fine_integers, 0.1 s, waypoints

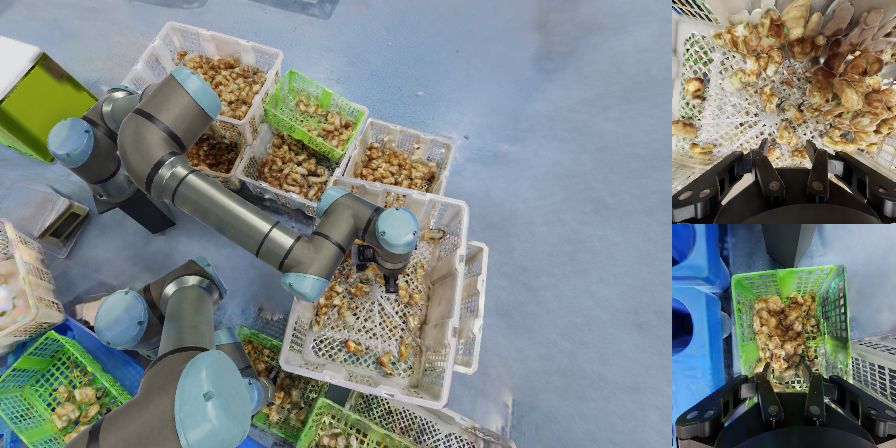R 154 -502 158, 0 0 -100, 84 54 0, 55. L 575 -405 403, 8 -4 -100, 47 88 1, 63. Camera 348 -548 1290, 18 34 -92, 89 -46 0
15430,-50245,15828,-15011,-27594,-12,5463,57500,-40461,40350,7458,29597,-234,6291

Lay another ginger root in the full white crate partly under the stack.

15415,-50217,15828,-14919,-27625,43,5427,57859,-40429,38734,7376,29623,-246,6315
